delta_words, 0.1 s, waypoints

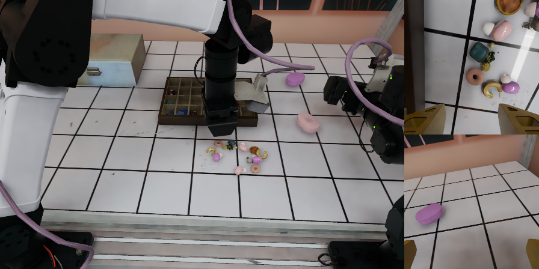R 358 367 501, 14 22 96, 98 11 -17, 93. L 34 401 415, 1 100 2, 15 1 -99, 38. Camera 468, 0 72 69, 100 1 0

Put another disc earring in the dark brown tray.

R right 0 tipaway 0 L down 9 near 2 tipleft 1 open 1
